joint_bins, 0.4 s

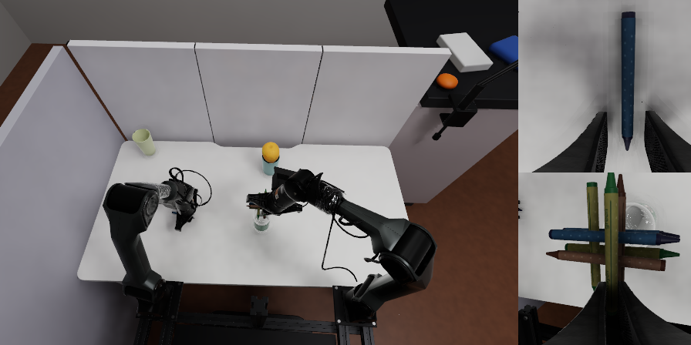R joints 48 90 -70 7 56 46, 226 -18 219, 9 34 -94, -2 -94 -34, 7. L joints -11 109 -46 14 29 -99, 281 268 13, 1 9 -100, 97 -23 -1, 26. Camera -115 -3 1005, 52 1 -86, 3 -100 1

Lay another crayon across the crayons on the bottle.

128 127 129 128 127 128 56 128 129 126 127 131 126 0
